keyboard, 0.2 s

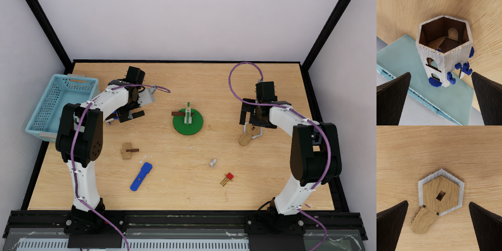R 280 911 537, 6 87 50, 99 1 -14, 89. L -282 881 592, -31 86 41, 33 50 -80, 89. Camera 963, 1 87 50, 100 -1 0

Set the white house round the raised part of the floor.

R> a1 f14 w2 L> d13 f2 w6 q1 j1
